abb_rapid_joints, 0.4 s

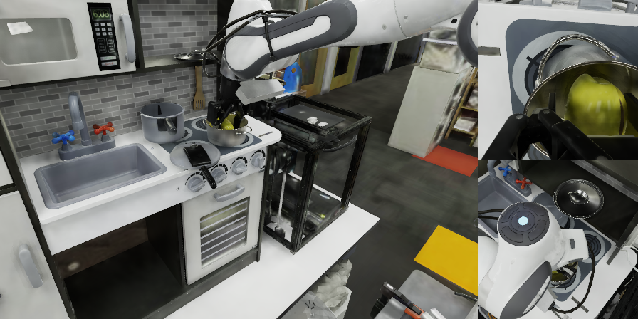R joints -18 18 24 -97 -7 125 4, 695 36 31, 21 2 -98, -4 100 1, 71. Camera 87 522 377, 65 -58 -49, -65 -76 4
MoveAbsJ [-18.2,18.0,23.6,-96.7,-7.4,124.7,3.9], vmax, fine, tool0;
g_MoveTo 70.7;

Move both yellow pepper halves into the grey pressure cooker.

MoveAbsJ [-17.9,19.9,23.6,-94.4,-7.3,124.0,3.9], vmax, fine, tool0;
g_MoveTo 25.6;
